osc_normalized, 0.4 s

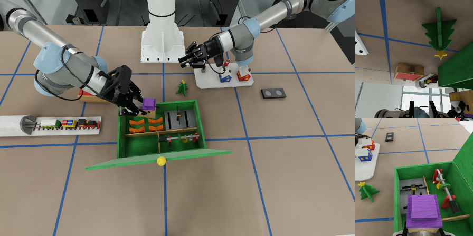R 513 -77 174, 6 64 -76, 100 -9 0, 45. L 293 85 177, 18 -89 -42, 98 22 -5, 26. Camera 804 7 707, -41 7 -91, 6 100 5

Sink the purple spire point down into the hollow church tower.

[0.141, -0.030, -0.052, 0.000, 0.000, -0.020, 0.89, -0.009, 0.054, -0.108, 0.106, 0.013, 0.054, 0.41]
